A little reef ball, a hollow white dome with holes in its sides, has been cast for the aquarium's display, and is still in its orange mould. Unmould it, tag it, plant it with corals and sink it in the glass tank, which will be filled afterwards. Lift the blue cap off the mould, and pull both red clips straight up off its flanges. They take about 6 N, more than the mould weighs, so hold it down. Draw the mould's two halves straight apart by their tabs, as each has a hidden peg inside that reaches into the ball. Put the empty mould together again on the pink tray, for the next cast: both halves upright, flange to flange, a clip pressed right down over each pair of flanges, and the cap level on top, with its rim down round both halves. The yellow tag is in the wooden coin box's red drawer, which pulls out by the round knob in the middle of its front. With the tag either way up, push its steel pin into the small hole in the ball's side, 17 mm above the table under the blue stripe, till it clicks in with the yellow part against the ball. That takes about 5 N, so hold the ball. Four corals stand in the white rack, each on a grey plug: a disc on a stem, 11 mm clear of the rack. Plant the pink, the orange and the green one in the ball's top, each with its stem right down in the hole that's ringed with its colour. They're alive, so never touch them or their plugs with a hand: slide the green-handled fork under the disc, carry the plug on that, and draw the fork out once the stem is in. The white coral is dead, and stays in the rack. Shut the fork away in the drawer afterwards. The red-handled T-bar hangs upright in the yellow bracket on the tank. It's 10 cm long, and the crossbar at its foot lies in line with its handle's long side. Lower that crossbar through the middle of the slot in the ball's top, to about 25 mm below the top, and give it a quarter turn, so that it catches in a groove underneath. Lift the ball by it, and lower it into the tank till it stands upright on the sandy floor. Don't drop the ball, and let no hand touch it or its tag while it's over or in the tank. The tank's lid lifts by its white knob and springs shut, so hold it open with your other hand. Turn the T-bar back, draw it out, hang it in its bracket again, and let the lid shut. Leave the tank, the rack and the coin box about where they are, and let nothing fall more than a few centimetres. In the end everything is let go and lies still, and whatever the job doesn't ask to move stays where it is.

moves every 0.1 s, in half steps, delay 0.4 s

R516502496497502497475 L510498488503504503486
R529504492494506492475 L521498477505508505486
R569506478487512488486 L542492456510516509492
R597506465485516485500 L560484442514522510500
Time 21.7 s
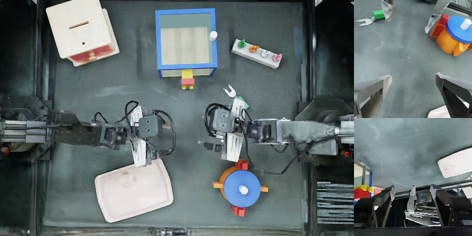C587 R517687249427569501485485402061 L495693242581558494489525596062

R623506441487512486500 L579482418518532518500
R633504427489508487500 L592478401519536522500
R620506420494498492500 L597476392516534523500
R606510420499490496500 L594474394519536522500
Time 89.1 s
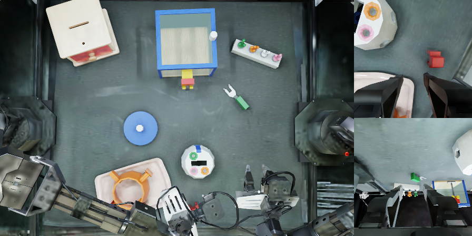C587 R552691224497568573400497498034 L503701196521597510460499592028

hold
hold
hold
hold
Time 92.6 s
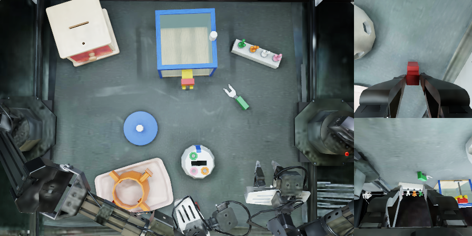C587 R559691227497568573400497498034 L512706189521597510458500591019

L485446510500516500490
L472420517499528498490
L448400535497550495490
L430400549497566497490
L418412556497576497490
L411432558499578498490
L407458557497580497490
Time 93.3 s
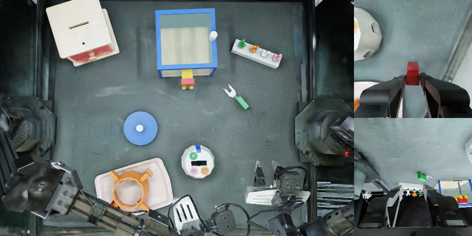C587 R559691227497568573400497498034 L508699191521597508470499595018

L406478554496580499490
L411500550496574499490
L418518548498568499490
L439522533498550499490
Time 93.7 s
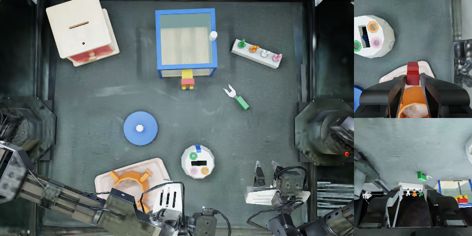C587 R559691227497568573400497498034 L495686201523597498512499599018

L459520522498532501490
L477514506498516501490
L490508499498506501490
L495504495
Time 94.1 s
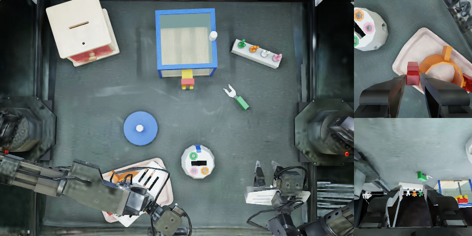C587 R559691227497568573400497498034 L479684212519597487558499581018

L497504497
L499504498
L499504498
L499502498
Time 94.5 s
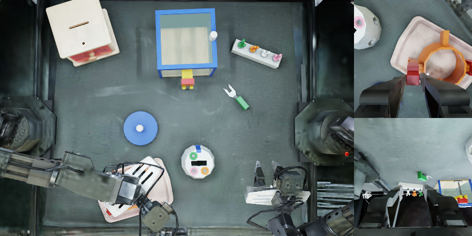C587 R559691227497568573400497498034 L474686215517597484569500572018

hold
hold
hold
hold
